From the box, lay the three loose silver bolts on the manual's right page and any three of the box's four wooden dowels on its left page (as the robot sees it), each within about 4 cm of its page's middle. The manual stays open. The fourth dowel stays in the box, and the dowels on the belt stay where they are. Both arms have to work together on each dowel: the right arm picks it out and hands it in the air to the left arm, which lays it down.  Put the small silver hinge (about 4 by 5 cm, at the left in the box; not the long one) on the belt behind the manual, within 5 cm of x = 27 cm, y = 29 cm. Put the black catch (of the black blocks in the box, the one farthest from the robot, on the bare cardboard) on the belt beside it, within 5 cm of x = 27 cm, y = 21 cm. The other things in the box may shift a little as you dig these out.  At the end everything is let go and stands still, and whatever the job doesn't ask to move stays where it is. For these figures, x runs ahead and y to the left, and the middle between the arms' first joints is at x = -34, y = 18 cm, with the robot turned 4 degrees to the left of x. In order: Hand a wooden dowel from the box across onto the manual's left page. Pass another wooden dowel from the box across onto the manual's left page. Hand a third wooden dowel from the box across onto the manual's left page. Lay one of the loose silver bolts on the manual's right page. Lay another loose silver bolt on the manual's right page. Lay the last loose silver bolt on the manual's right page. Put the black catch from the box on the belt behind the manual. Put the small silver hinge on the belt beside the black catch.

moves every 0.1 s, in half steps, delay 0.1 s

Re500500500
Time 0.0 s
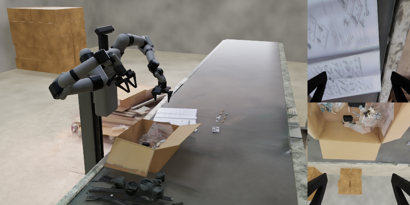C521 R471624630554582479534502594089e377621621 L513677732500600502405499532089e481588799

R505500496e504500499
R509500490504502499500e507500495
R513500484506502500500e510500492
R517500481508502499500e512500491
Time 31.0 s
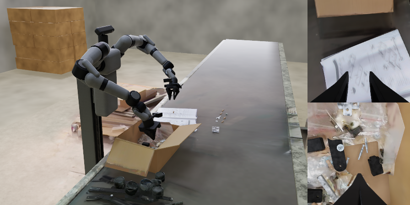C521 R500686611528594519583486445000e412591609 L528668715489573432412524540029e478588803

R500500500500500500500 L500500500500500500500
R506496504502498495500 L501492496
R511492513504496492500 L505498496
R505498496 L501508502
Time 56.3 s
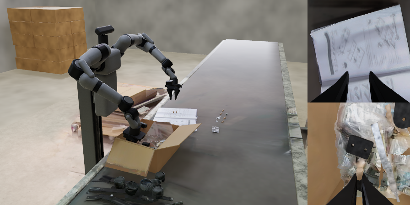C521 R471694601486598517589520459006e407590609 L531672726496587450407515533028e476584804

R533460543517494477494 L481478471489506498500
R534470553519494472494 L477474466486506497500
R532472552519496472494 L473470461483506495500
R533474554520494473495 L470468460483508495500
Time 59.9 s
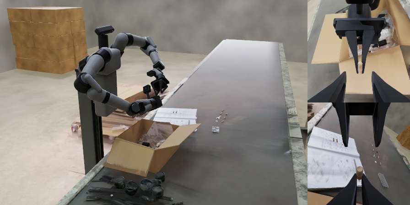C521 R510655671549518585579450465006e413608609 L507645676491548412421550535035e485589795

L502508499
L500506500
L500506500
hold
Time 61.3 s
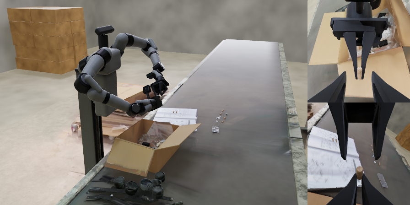C521 R510655671549518585579449465006e413608609 L506648672492548413421550535035e487592793

L497506491
L497504492500500500487
L499506492500500500487
L498506490500500500493
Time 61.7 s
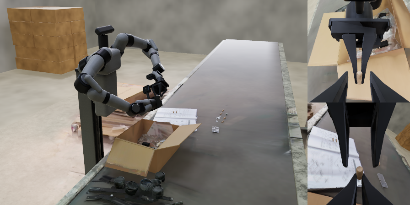C521 R510655671549518585579449465006e413608609 L506649670492548413421550535026e489593792

L497506491
L498502494
hold
L500502500500500500479
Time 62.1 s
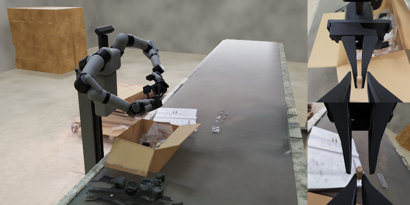C521 R510655671549518585579449465006e413608609 L506650669492548413421550535021e490595791

L498502501500500500479
L498500501500500500491
L500500500500500500495
L498500501500500500495
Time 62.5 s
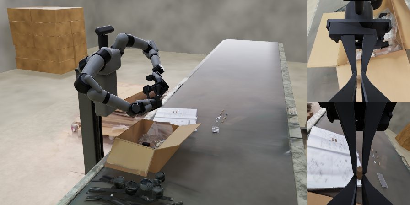C521 R510655671550518585579449465006e413608609 L506650669492548413421550535006e490595791

L498500501500500500495
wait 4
R500498500500500500515
R502498499500500500515
R500498500500500500512
hold
hold
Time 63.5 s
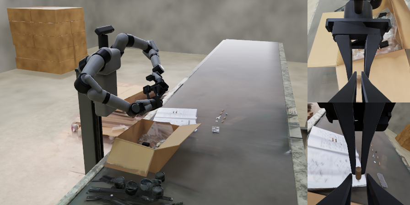C521 R510655671550518585579449465019e413608609 L506650669492549413421550535006e489594791

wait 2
R491498480 L502488518
R479494461 L505478538
R478504444495504508500 L514486561507498502495
R483516436488510515500 L519498570516496503495
R490520448485512518500 L523514568520492503495
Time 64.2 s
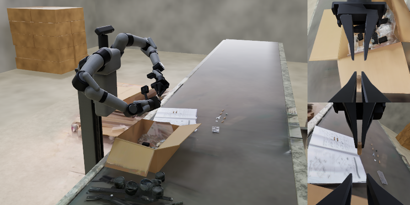C521 R507655665550520584579450465019e411605608 L508649677494551414420549535006e485590795

R496524459484514521500 L523526564525492504495
R496520472487512517500 L521532558525492504495
R498518471487512517500 L524530559525490504495
R497524467484514521500 L528532564525488504495
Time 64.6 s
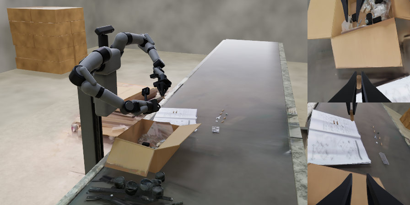C521 R506659656554534577582457462019e408598608 L513653689498564423418543537006e480584799

R496520472485512518500 L526530561525490504495
R498518471487512517500 L529532562525490504495
R497522469485514518500 L529532562527490503495
R495522470485512518500 L527532563525490504495
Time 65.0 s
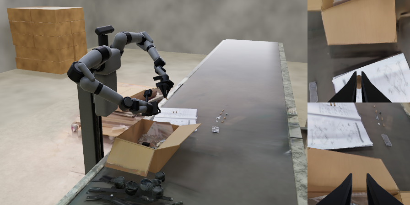C521 R506664650556549567583463458019e406594609 L518660700502575434414535538006e477581800

R498520471487512517500 L527530563524490502495
R497520469486514520500 L528534566526490501495
R495520474488512519500 L527532563527490503495
R497518474487512517500 L526530561525490504495
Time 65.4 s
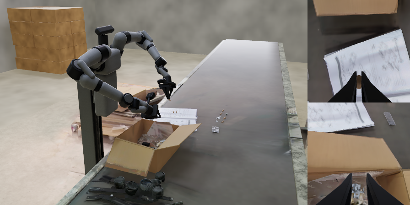C521 R506669643555563556583469454019e406591609 L523666712505585448411528536006e476580800

R497522469485512518500 L526532561527490503495
R497520475487512517500 L526532559525490504495
R497520475487512517500 L524530555525492504495
R499522481488512519500 L524530555524492502495
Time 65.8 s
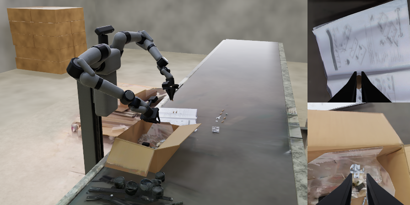C521 R506674635551575542581474448019e406589609 L529672725508593465408520533006e477580800

R500520483490510519500 L522530554522492503495
R500518483489510517500 L520532554523492504495
R500522477488512519500 L523532558525492506495
R499522475487512517500 L522532554525492504495
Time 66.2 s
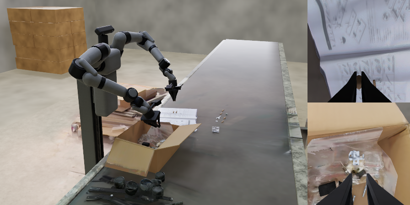C521 R505678630544584531580479443019e408590609 L535678737509598481406514530006e479581799

R499524473487512517500 L520536550525490504495
R497524469486512520500 L518542551525490506495
R498524471485512518500 L516540545523492504495
R500522472485512518500 L510550539524492506495
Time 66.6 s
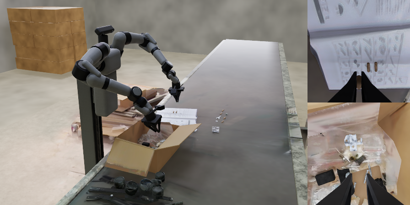C521 R505683624535592519576484437019e412593609 L541684748510600499404510525006e483584796

R500524470485512518500 L509560537524490506495
R502522471487510517500 L507558530522492507495
R500526472484512521500 L499564526524492506495
R499532468481516524500 L502566523525490506495
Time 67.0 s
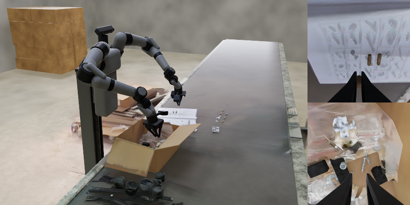C521 R504688617524597506572487432019e418596610 L545694756508598516402504519006e488590791

R502522482488510515500 L497548510515494505495
R503526486490508514500 L491538499504498505495
R499534479487512517500 L496532499
R499530485490508512500 L499524503
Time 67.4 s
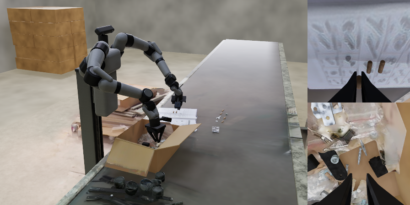C521 R504693611512599495567488427019e425600611 L545703759505597526401501515006e492597786

R501526502 L497520497
R499528498 L500514494
R495532491 L502512495
R499526498 L502512493
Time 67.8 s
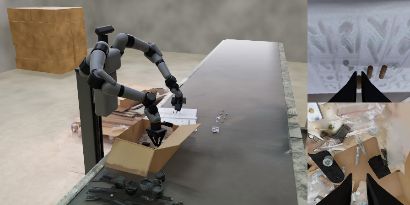C521 R504698610508599492566489425019e429604612 L544707760504596526401500514006e493599786

R502518499 L502510493
R503514497 L500508494
R505512496 L500508494
R505512496 L502508493
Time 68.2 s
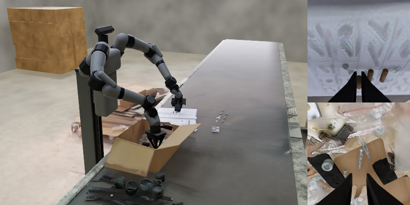C521 R503702610507599493566490426019e429606612 L544708760504596526401500514006e493600785

R505512496 L502508493
R505512496 L502506493
R505506496 L501504496
R506502498 L501504496
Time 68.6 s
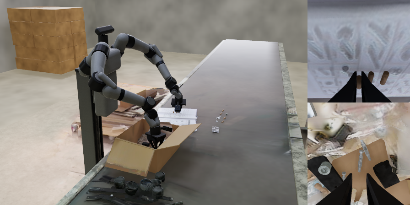C521 R503704610507600493566490426019e430608613 L544709760504596526401500514006e493601785

R506500498 L502504493498502501514
R506500498 L501502496498502501514
R506500498 L501502496498502501511
R505500496 L501502496
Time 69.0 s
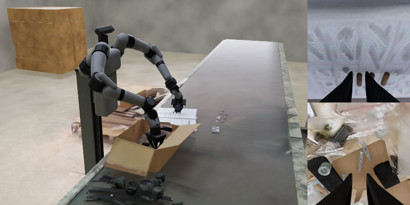C521 R503704610507599493566490426019e430608613 L544709760504596526401500515018e493601785

hold
hold
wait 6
R506510504506500494494 L500488500
R510522509511500490494 L500478500
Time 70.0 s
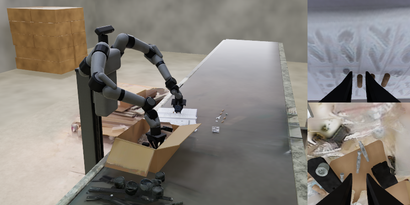C521 R505704610509599493566489426018e430608613 L544709759504597526401500515018e493601785

R498528507509502495500 L498468501
R487526500 L497462503498500501500
R493516498 L497454516496502501500
R499510498 L493448522493502505500
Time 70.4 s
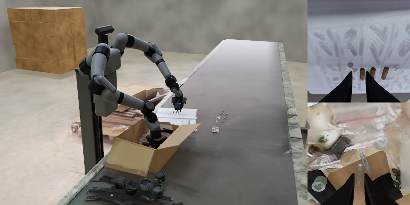C521 R505709611513599496566489426013e429611613 L545704757506597524402502518018e492597787

R500508500 L492442524491504505500
R501508504 L494442525491504503500
R501504504500500500487 L491442529491504505500
R499502504500500500487 L490442531491504505500
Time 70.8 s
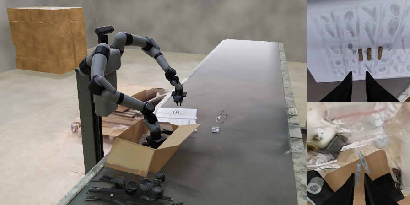C521 R505710610513599496565489425009e429612613 L545694761505598517403501523018e487589792

L489442534491504503500
R497502503 L490444538491502503500
R497502503 L487446541491502505500
R497502503 L488450536491504505500
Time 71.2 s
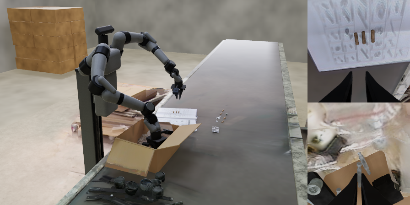C521 R506710610513599496565489425005e429612613 L544684766503599510404500527018e480581797

R497502503 L492464524492502503500
R497488503 L493466522492500503500
R495472504 L489462523491502503500
R497456503 L490454531492504503500
